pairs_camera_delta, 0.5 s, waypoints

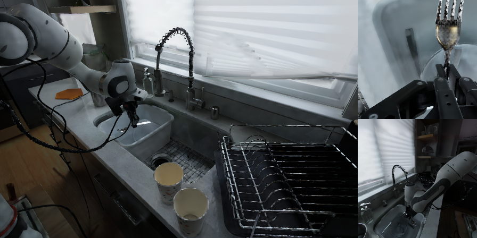R -237 32 990, 2 81 59, -54 -49 69, 9. Camera 537, -3 -85 -53

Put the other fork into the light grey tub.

position x=+6 y=+10 z=+118 rotation rx=-7.4 ry=-3.4 rz=+4.0 grip=-9
